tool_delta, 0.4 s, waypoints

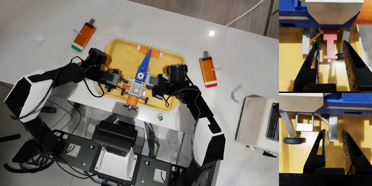R 48 751 100, -59 78 20, 33 1 95, 23. L -74 737 96, 79 54 -28, -32 -1 -95, 30. Camera 810, -1 100 9, 100 1 0

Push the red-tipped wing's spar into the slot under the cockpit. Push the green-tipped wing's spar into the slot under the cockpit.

R499509481495502503509 L501489482507500495508
